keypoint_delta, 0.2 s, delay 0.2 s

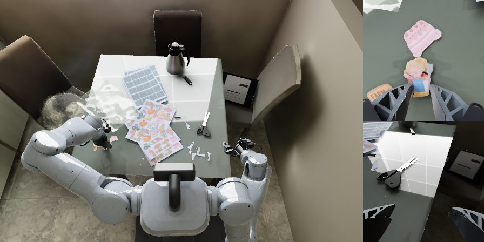R 274 1094 484, -25 60 76, 96 3 28, 79. L -427 1167 486, 0 100 0, 83 0 -55, 22. Camera 1183, 0 87 49, 100 0 0

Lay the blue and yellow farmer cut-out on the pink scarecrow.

L501499502490500509510500496
